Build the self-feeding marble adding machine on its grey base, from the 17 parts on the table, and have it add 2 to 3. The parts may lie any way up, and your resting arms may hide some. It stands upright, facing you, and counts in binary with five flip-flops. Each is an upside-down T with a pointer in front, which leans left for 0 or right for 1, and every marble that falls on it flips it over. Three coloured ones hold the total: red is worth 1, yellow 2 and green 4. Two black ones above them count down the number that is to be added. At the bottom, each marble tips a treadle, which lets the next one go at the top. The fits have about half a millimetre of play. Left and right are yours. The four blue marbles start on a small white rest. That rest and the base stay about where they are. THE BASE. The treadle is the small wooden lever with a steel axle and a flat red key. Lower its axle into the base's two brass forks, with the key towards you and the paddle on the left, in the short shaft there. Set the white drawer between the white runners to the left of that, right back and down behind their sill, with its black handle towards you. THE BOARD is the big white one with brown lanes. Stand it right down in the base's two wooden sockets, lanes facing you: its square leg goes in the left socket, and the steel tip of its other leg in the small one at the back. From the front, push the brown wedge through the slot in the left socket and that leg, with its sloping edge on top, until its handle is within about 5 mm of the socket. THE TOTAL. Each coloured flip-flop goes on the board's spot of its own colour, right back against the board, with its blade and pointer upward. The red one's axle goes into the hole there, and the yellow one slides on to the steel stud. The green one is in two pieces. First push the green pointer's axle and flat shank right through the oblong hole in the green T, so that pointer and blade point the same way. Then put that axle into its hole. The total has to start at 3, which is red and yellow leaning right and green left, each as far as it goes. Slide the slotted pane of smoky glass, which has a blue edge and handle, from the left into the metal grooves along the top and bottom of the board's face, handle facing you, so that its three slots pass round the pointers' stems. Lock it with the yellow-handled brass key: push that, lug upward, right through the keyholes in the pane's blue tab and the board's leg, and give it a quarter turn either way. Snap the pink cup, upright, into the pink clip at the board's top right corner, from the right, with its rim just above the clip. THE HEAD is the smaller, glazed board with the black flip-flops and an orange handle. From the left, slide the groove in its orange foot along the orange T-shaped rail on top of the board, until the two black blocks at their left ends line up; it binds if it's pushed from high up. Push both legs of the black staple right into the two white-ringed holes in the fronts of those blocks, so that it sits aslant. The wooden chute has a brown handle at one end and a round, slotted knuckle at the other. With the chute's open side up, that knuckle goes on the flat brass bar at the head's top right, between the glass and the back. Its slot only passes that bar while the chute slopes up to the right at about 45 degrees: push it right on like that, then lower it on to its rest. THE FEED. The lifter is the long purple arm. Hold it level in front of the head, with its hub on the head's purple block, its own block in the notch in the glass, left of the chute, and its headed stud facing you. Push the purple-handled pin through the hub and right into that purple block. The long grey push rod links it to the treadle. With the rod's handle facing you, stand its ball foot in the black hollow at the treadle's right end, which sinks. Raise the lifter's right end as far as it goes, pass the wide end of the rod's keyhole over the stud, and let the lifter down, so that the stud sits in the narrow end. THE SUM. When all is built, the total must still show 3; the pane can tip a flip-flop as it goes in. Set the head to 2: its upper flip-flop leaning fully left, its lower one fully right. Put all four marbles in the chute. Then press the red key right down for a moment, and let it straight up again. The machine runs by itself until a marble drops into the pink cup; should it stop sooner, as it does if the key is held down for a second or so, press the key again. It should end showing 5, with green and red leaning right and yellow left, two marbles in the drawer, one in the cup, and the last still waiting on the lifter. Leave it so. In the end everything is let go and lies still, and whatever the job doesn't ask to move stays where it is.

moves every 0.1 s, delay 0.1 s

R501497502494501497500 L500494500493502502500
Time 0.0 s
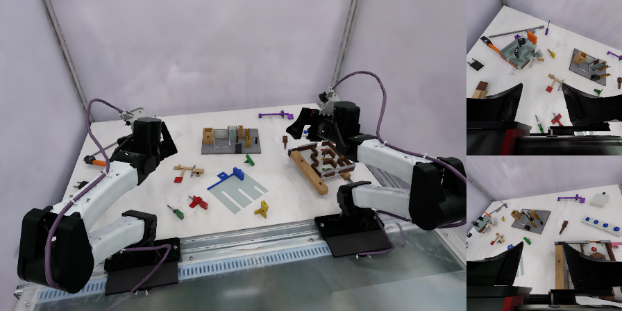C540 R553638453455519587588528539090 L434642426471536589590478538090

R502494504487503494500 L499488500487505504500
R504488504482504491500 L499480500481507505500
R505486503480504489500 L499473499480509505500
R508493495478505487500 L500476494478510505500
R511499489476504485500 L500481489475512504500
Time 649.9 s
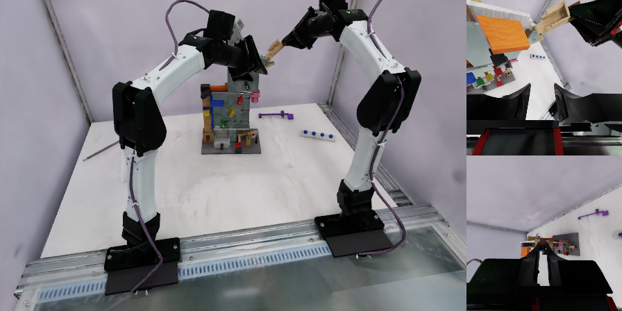C540 R541576493463533587570571504012 L517594463563540566574442465052

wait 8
R499501500
R498502500
R497503500
R497503500
R498502501
hold
hold
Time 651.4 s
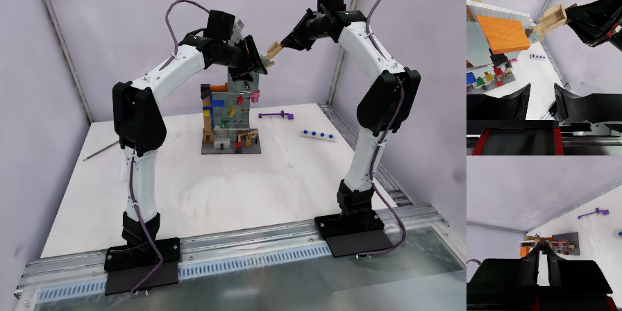C540 R541577493463533586571571503012 L517594463563540566574442465052

hold
R498501500
R497502500
R497502500
R498501500
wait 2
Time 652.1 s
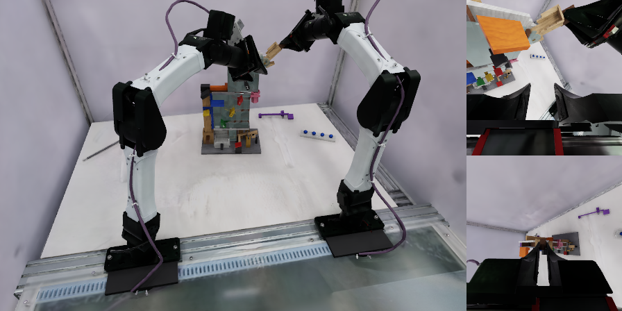C540 R540579493463534586571571503012 L517594463563540566574442465052

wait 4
R499499500
R497500499
R496502500
R495503500
R496503501
R496502501
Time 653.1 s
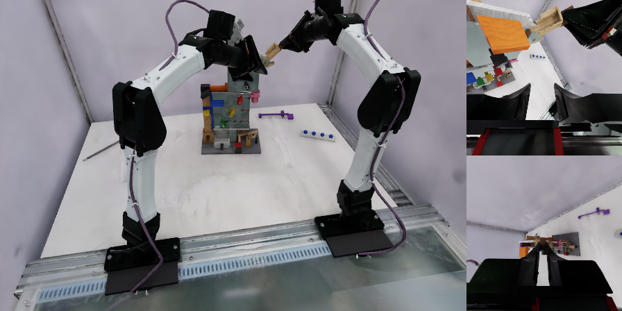C540 R539579493463533587571571503012 L517594463563540566574442465052

R498501501
R498501500
hold
hold
hold
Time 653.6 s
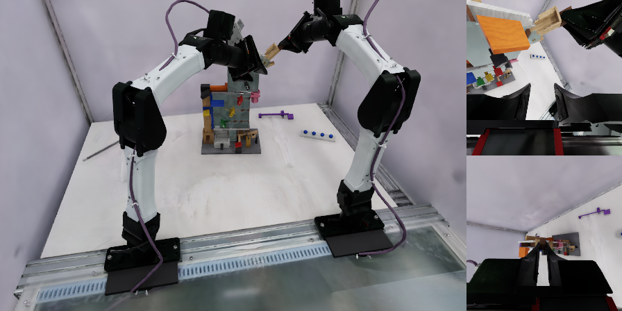C540 R539579493463533587571571503012 L517594463563540566574442465052

hold
R503502500500499506490
R508504500500499512490
R511506500500499517490
R510508500500498520490
R508507501500498520490
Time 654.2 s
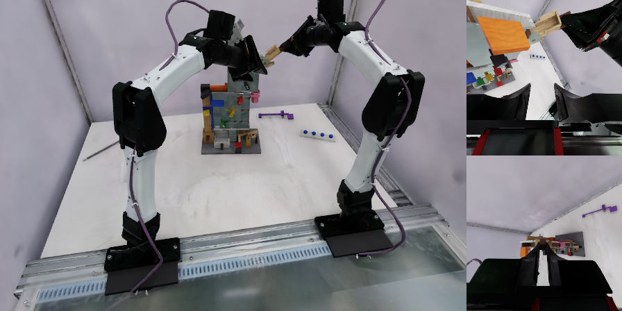C540 R541582492459528587561579503012 L517594463563540566574442465052

R508508500500498520490
R507508501500498520490
R506508500500497521490
R505509501500497519490
R503508501500498517490
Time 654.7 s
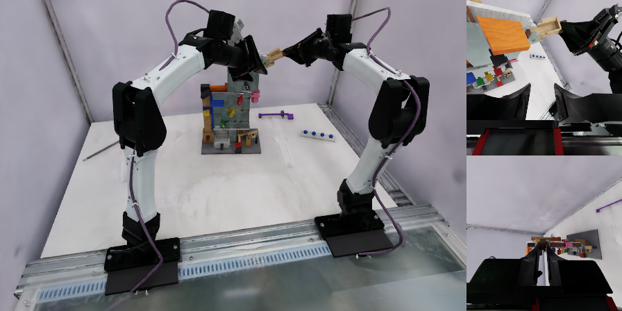C540 R544586492455518587542591503012 L517594463563540566574442465052

R502506501500498514490
R502506501500498513490
R502507502499498512490
R502507502499498512490
R501506502499498509490
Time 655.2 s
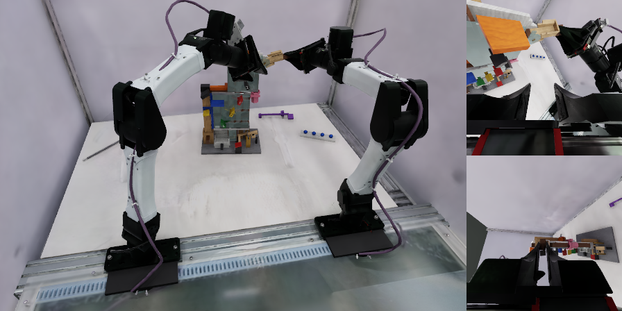C540 R545589493452510587525597503012 L517594463563540566574442465052

R501504501500498506490
R500502501500498503490
hold
hold
hold
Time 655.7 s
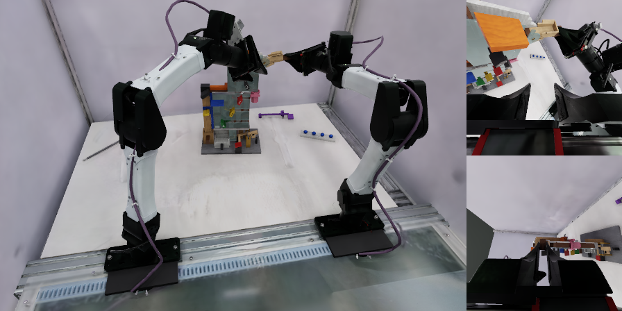C540 R545590493452507587520598503012 L517594463563540566574442465052

hold
hold
hold
hold
hold
hold
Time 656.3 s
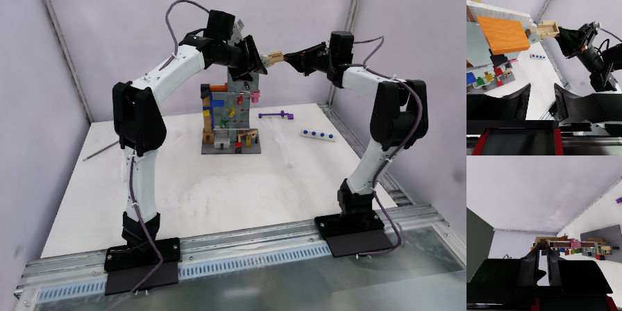C540 R545590493451507587519598503012 L517594463563540566574442465052

R500500501500500500529
R500500501500500500529
R500501501500500500526
R501504502
R502506502497501499500
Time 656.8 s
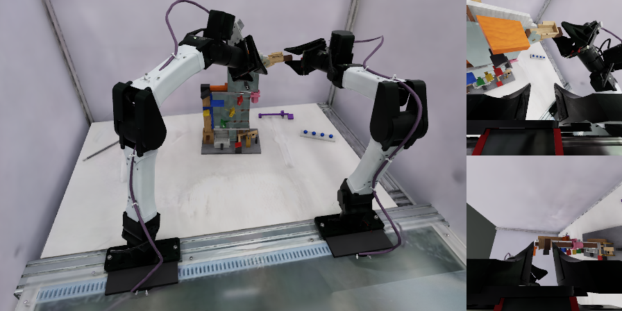C540 R545588492449504586518598505040 L517594463563540566574442465052

R502507502497502499500
R502506502497502499500
R506509496496501499500
R509512491495500498500
R513510486496500498500
R514507483497500498500
R511501480
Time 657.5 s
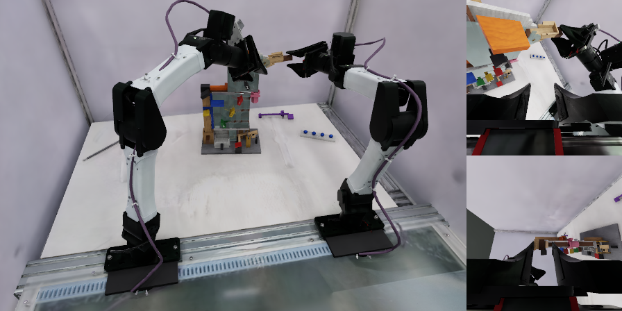C540 R548592493451509586518598500040 L517594463563540566574442465052

R507495482
R508492482503498499500
R511491482503499499500
R509494484
R505494487
